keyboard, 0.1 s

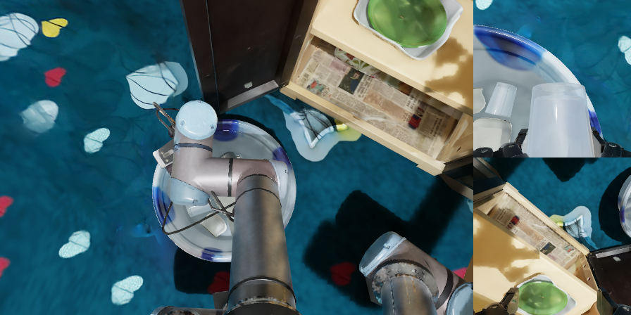R 463 479 237, -10 88 46, -99 -3 -17, 87. L -143 861 223, -22 97 2, -56 -15 81, 70. Camera 1101, 0 97 25, 100 0 0

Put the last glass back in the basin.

L> f27 q1 x40
